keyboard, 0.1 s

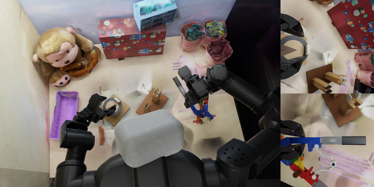R 238 1133 367, 6 100 3, 89 -7 45, 18. L -176 1141 386, 42 67 60, 77 8 -63, 56. Camera 1266, -2 93 35, 100 2 0

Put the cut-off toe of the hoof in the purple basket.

R> d4 f14 k1 x18 L> d1 f3 k2
